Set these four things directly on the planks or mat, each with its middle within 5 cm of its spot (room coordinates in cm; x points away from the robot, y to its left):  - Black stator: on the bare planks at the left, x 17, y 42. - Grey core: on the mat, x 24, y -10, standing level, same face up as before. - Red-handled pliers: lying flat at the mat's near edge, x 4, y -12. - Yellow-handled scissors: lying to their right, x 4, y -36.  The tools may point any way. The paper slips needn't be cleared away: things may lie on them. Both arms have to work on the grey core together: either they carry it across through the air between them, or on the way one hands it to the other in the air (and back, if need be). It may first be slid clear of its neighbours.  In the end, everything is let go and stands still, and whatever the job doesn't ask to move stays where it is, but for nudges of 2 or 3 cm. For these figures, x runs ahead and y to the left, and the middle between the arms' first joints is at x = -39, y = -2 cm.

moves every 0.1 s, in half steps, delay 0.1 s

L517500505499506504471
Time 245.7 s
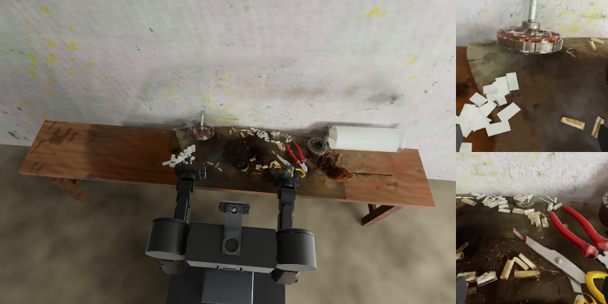C560 R574796404509537592599501490099e574806287 L462798413510538592600496491099e440806299

L529496508500510508471
L556492516500520515483
L566492523499524518500
L546492522500518515500
L542494520499516516500
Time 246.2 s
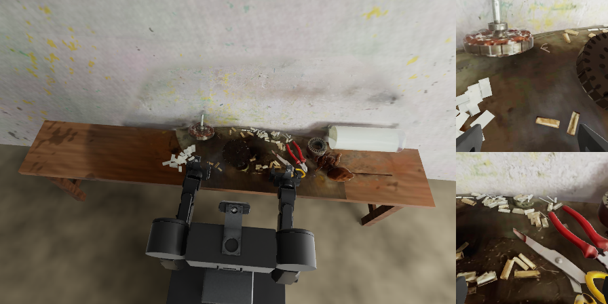C560 R574796404509537592599501490099e574806287 L475797415521541589597504475070e439806305

L553498519496520520500
L550494521498520514500
L549492525499520516500
L554500522498522520500
L548496522499518516500
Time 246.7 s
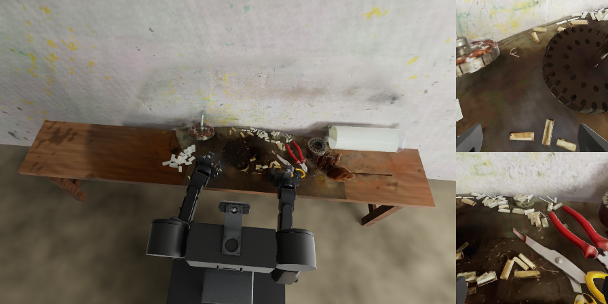C560 R574796404509537592599501490099e574806287 L490797418531548582589517457070e439805316

L548494522499518516500
L552498521499520518500
L550496523499518516500
L540494522500514515500
L537498517499514512500
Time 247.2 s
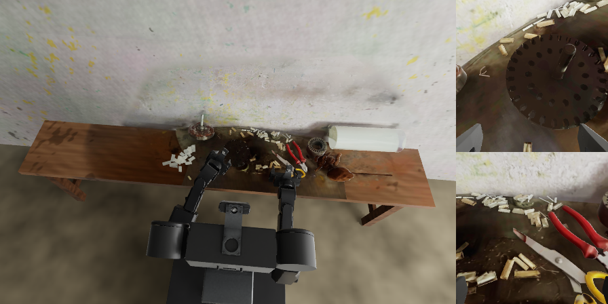C560 R574796404509537592599501490099e574806287 L502796422537554576578527443070e440802328

L535498516499512510500
L527496516500508508500
L524496511500508506500
L522496510499506504500
L520496510499504502500
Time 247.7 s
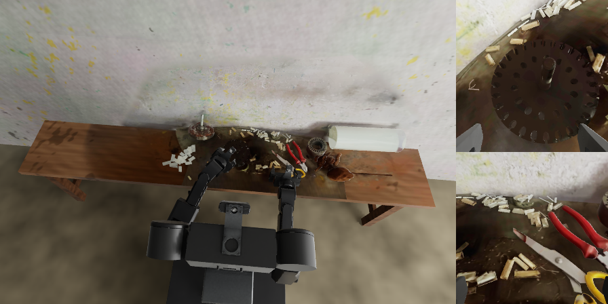C560 R574796404509537592599501490099e574806287 L507797423539558572570532436070e441800334

L522494510499506502500
L523492507501506502500
L523490509501506502500
L519492507
L510494507
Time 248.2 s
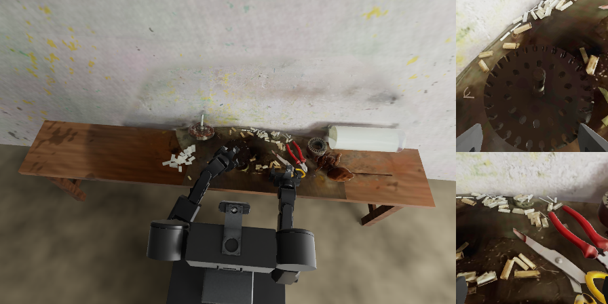C560 R574796404509537592599501490099e574806287 L511797424540559570566534433070e442799337

L507494504
L507494504
L507494504
L507494504
L507494504
L507494504
L505494504
hold
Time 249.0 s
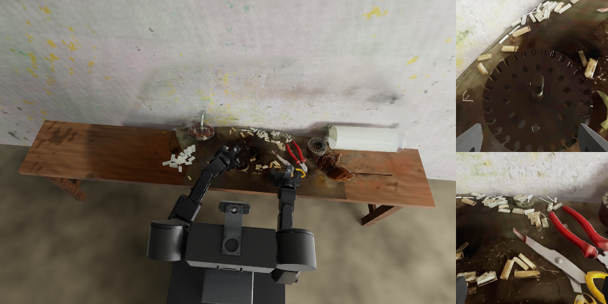C560 R574796404509537592599501490099e574806287 L512796425541559570566533433070e443798338

hold
hold
L507514510
L517528521
L521546529
L523548529
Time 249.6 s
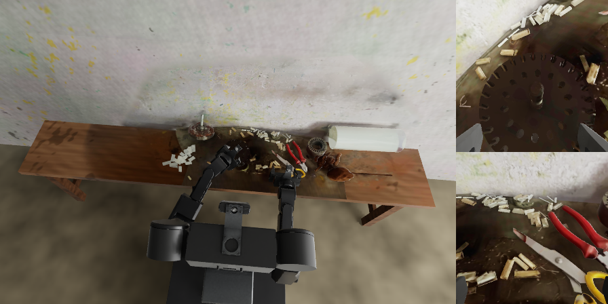C560 R574796404509537592599501490099e574806287 L515800428541558570566533433070e445798340

L515540521
L511530520
L509522519
L508520521
L508518515
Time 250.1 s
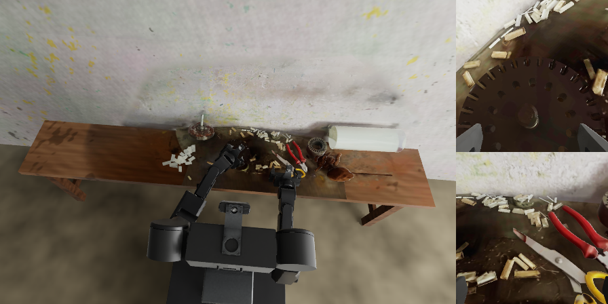C560 R574796404509537592599501490099e574806287 L519807433541559570566533433070e448797343

L505516512
L503512511
L503510511
L505510512
L507512510
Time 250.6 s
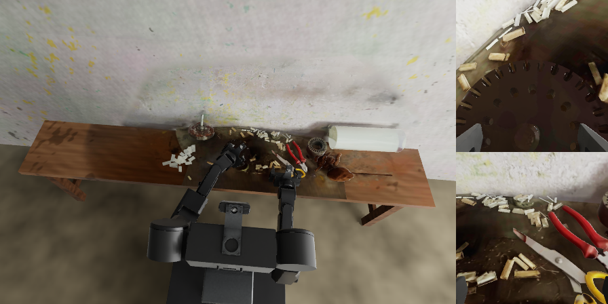C560 R574796404509537592599501490099e574806287 L520809436541559570567533433070e449796345

L504508507e494492513
L499504504500500500460e491494510
L496502501499502502460
L486504504499500502460
L486504504499500502464
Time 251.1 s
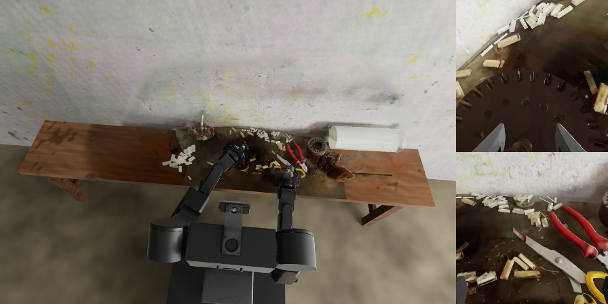C560 R574796404509537592599501490099e574806287 L522809437542558570566533433021e450795347

L487506501499500502480
L491510495498500501489
L491510495498500501489
L493508496498500499489
L493508496
L493508496
L491510495
L491510495
L493508496
L492506498
L492506498
L492506498
L492506498
L492506498
L492506498
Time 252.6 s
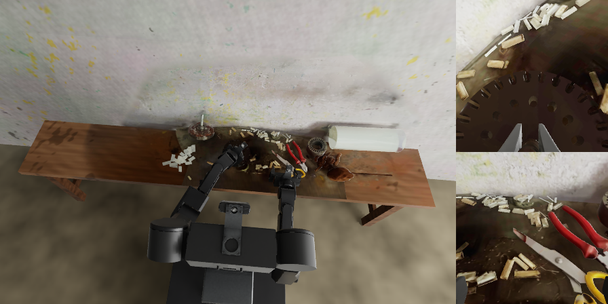C560 R574796404509537592599501490099e574806287 L522809438542558570566533433012e450795347

L495506496
L495506496
L495506496
L494508498
L494508498
L494508498
L495506496
L495506496
L495506496
L494508498
L494508498
L495508496
L495506496
L494506498
L499488504502500499490
L504468507507500498490
L510430515512500493490
L518390524520500489490
L511352518520500489490
L509356519520500489490
L513360529529502486490
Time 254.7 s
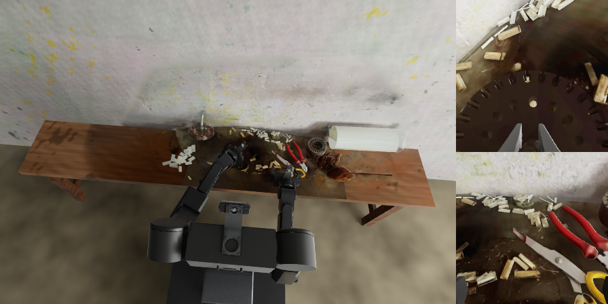C560 R574796404509537592599501490099e574806287 L520807435540563567565531431012e449794347

L508330529529500486490
L509338527527500487490
L515342534532500484490
L517360534530500484490
L488374521525496486490e485482525
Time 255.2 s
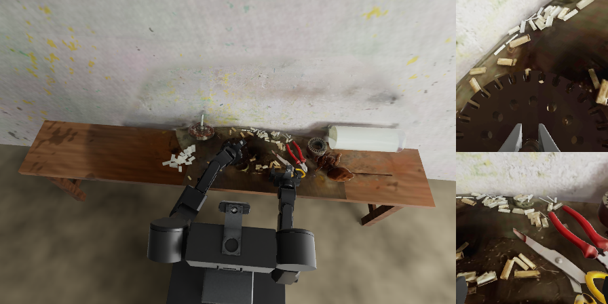C560 R574796404509537592599501490099e574806287 L519800436540561568566532432012e447794348

L459380513524492488490e469488512
L441376510528492489490
L433390508524488488490
L437400503522488488490
L437404501522490488490
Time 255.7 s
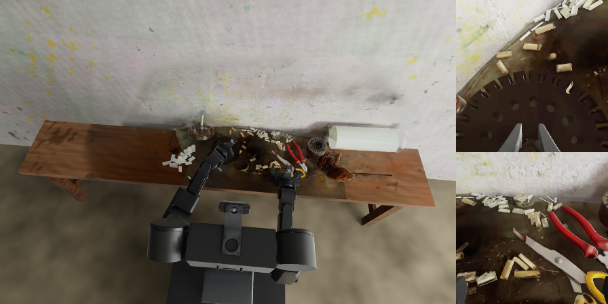C560 R574796404509537592599501490099e574806287 L503797434533561572572533438012e438794344

L440400499524490488490
L436398505526488491490
L434398506526488491490
L431404507524488490490
L429406507524488490490
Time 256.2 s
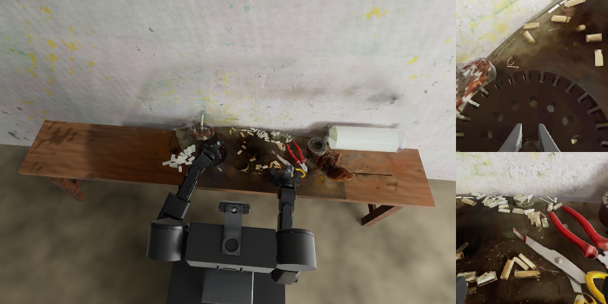C560 R574796404509537592599501490099e574806287 L486796431527561575577533445012e429795337

L431408507523488492490
L430408511525488493490
L429406515525488493490
L429408515525488493490
L428408519524486495490
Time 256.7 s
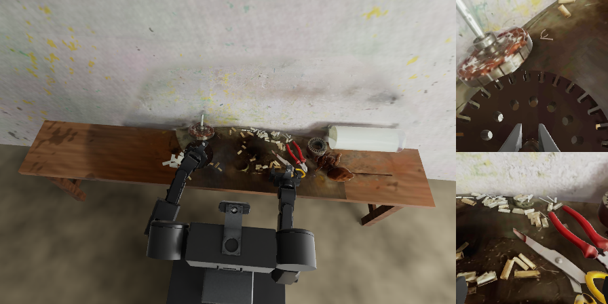C560 R574796404509537592599501490099e574806287 L468796430520561577582532453012e420794330

L427410523524486495490
L428410525524488495490
L425414530524486496490
L421420536521484498490
L421426537522484496490
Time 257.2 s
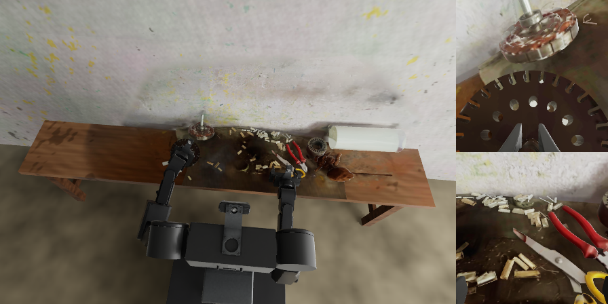C560 R574796404509537592599501490099e574806287 L450795432511559580587533463012e413792327

L421428542522486496490
L421426544521484498490
L418424547519484499490
L418418553521484498490
L418406560525484499490
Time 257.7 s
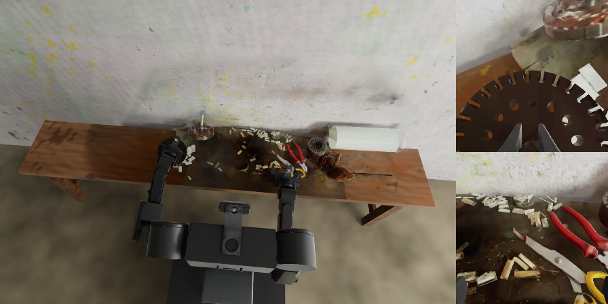C560 R574796404509537592599501490099e574806287 L433799436503561579590532472012e409789326

L420398562527484500490
L420402562527484500490
L418410562525484499490
L428412554523486500490
L442426550522488502490
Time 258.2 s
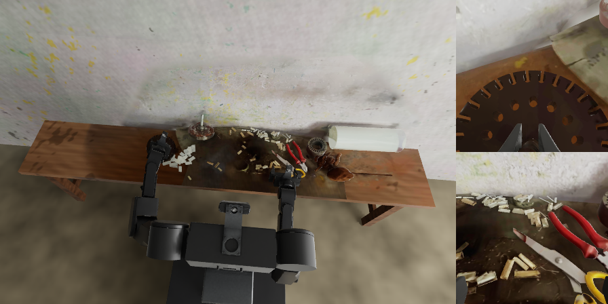C560 R574796404509537592599501490099e574806287 L417801443495561579593532482012e406787329

L457434548525492501490
L473442544525494501490
L485446539522496502490
L496452530518498501490
L508462523515500500490
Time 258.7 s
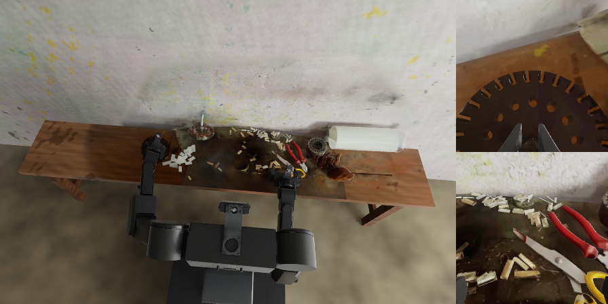C560 R574796404509537592599501490099e574806287 L411808445491560579593533486012e405786329

L510452524516500501490
L511458520513500499490
L510470515511500499490
L511478513509500498490
L511484512506500500490
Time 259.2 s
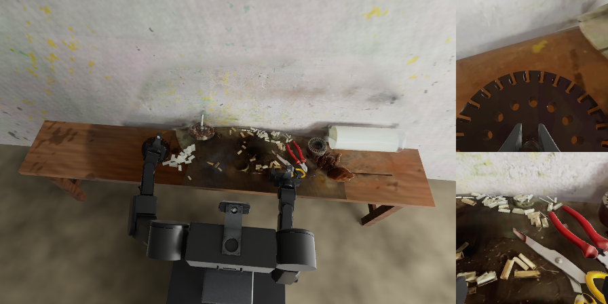C560 R574796404509537592599501490099e574806287 L411809445491560580593533486012e406786329

L510490509
L509494507504500499490
L509500505
L509504505500500500490
L510508503
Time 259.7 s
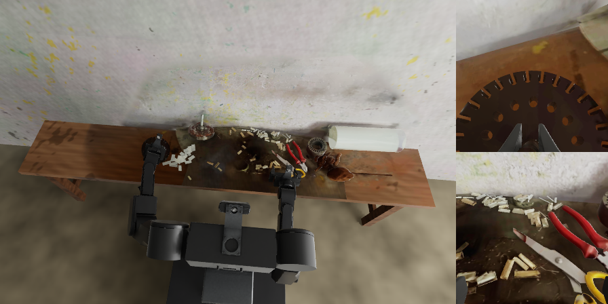C560 R574796404509537592599501490099e574806287 L411809445491559580593533486012e406786329

L510508503
L508506502
L508506502
L508506502
L508506502
L508506502
L508506502
L508506502
L508506502
R504502507494498498460 L508506502500500500540
R508506515488494499460 L508506502500500500540
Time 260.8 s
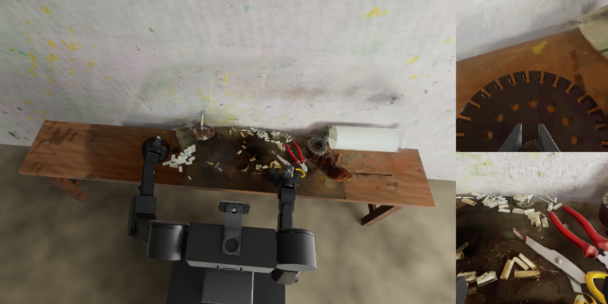C560 R574797404509539592599501490086e575806289 L411809445491559580593534486018e405786328

R518504530481490494460 L508492488499498498540
R529510537475488493476 L510476474501500498532
R531510538477488493492 L516454459502502499518
R528514533477490493500 L513434454504500499509
R525516530476492495500 L510426457508502500500
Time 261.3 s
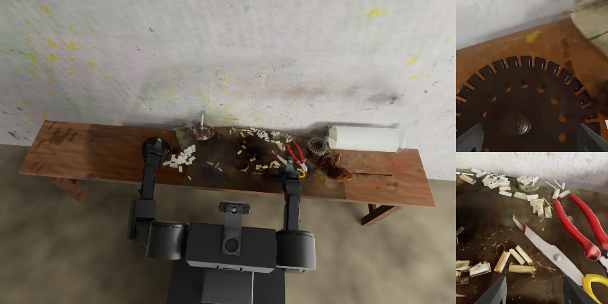C560 R578798410502556583600496501041e584803299 L413806438491562578594532485069e405788324

R524514532478492496500 L505424454508502500500
R522514531476490495500 L502430449
R523516528477490493500 L506434452506500502500
R526514532475488493500 L507442460506500502500
R527518535469486493500 L507448467506502500500
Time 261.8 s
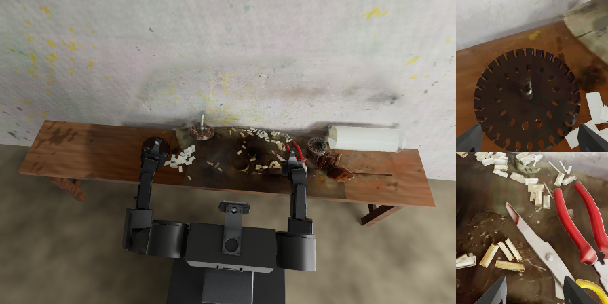C560 R581801416496571570599494512041e592798311 L415794426491561578594532485070e402788315

R533518543467488493500 L502464480506502500500
R535518543467488493500 L498478491
R534522541466486494500 L498488499
R537524538466488494500e550434571 L500490500
R539524536465488492500e550428571 L500490500
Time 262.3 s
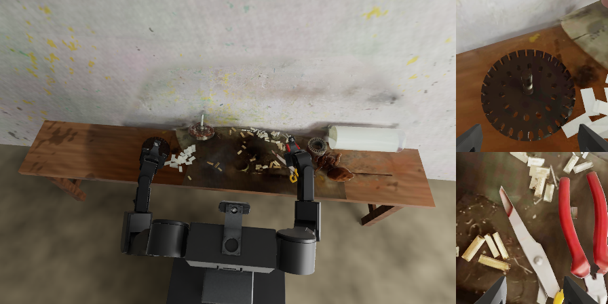C560 R585803426491587548596495527041e600787328 L415791423492560579594532485070e401788313

R544524536463488489500 L500490500
R538524536464490494500 L500490500
R534526535466490494500 L498492499
R524522519478496496500e521444543 L498494501
R519524514482498499500e519448535 L498496499
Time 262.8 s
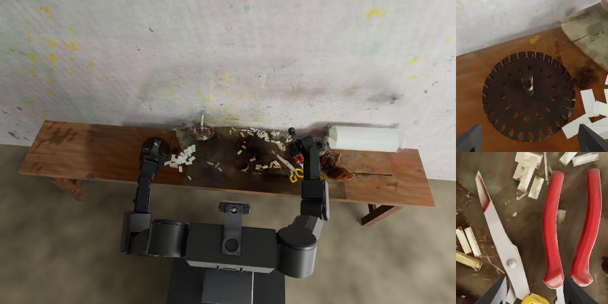C560 R591806434491596525592498538041e606772344 L415790423492560580593532485070e401788313

R527526508481494493500
R532526511480498496500
R518512511488500499500
R507516504494502500500
R496522501e506482508
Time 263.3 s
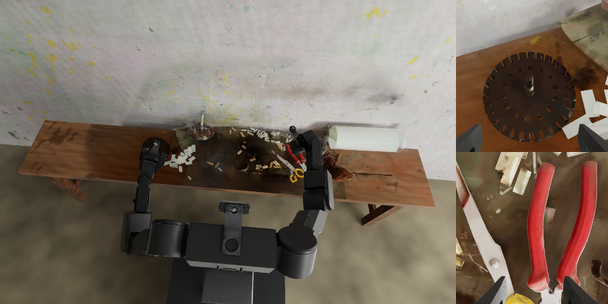C560 R596810436494599515591499542041e608764351 L415790423492559580593532485070e401788313

R494524498e508480509
R512520495495500494500
R526514497497504497500
R521510500
R515506500
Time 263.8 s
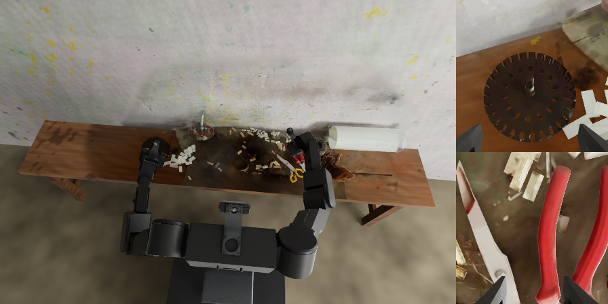C560 R593815436493599514590501543041e608762352 L415789423492559580593532486070e401787313

R512502501
R510500501
R508500500
R508500500
R508500500
R508500500
R508500500
R508500500
R508500500
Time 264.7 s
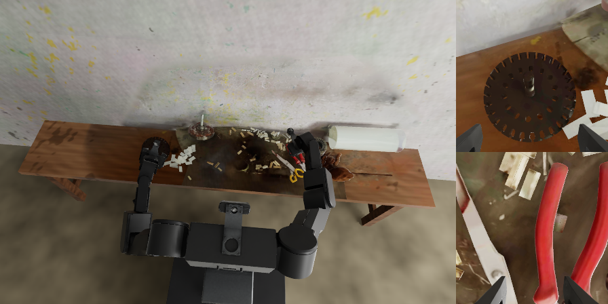C560 R594815436493599513590501543041e608762352 L415789423492559580593532486070e401787313

R506500500
R504500499
R504500499
hold
hold
R504500499
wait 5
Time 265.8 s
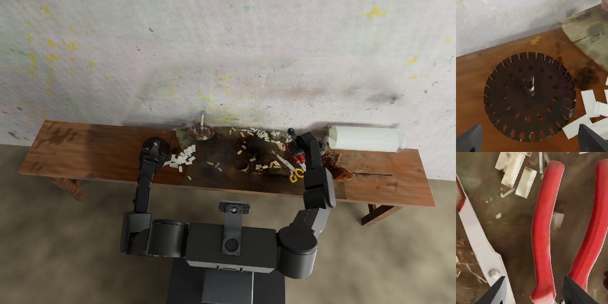C560 R595815436493599513591500542041e608762352 L415789423492559580593532486070e401787313

hold
R501506502
R501510504
R501512502
R497514503
R494514505
R493514504498502499500
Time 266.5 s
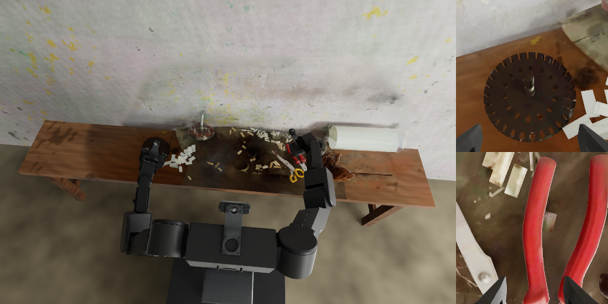C560 R597818437494599514591500542041e608761353 L415789423492559580593532486070e401787313

R488514505e497488512
R481516507e494486513
R490512505
R497514503
R491516504
